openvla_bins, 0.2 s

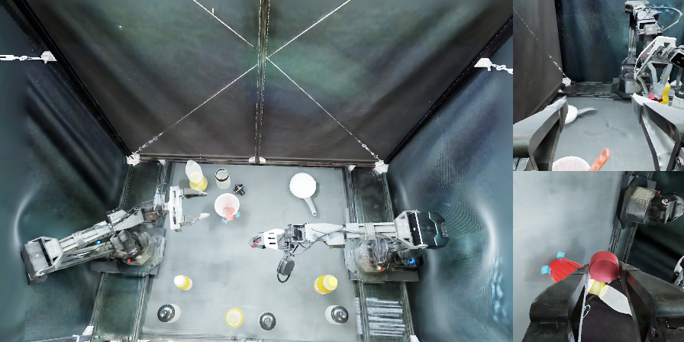R -8 244 1006, -76 29 58, -64 -19 -75, 27. L -171 113 981, 99 -16 -3, 13 88 -45, 66. Camera 1250, 2 -44 -90

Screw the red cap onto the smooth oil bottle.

130 125 124 132 141 116 0 113 110 134 127 122 122 255
